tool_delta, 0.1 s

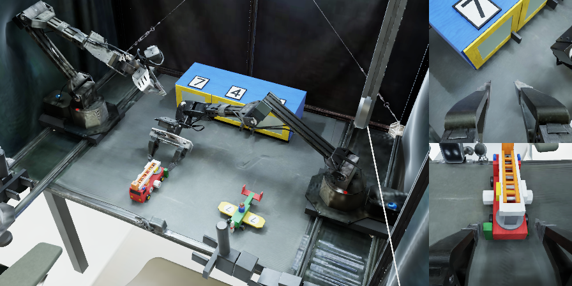R -180 1036 1012, -39 43 -81, -91 -3 42, 67. L -186 915 1267, 66 71 26, 36 1 -93, 28. Camera 1076, 0 68 73, 100 0 0

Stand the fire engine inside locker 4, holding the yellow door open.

R494497504501500502501 L500500500500500500501
